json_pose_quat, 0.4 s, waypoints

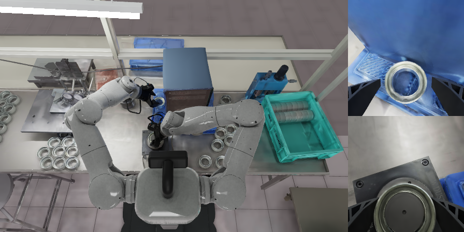R 318 80 127, 12 45 -89, 97 -26 0, 68. L 574 83 129, 27 -58 -77, -90 -43 0, 80. Camera -155 -14 1159, 51 -1 -86, 0 -100 1
{"right": {"position": [0.318, 0.080, 0.127], "rotation": [0.145, -0.771, -0.591, -0.190], "gripper": 0.068}, "left": {"position": [0.574, 0.083, 0.129], "rotation": [0.181, 0.794, -0.504, 0.287], "gripper": 0.080}}

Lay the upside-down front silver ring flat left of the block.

{"right": {"position": [0.318, 0.080, 0.117], "rotation": [0.146, -0.771, -0.590, -0.190], "gripper": 0.056}}
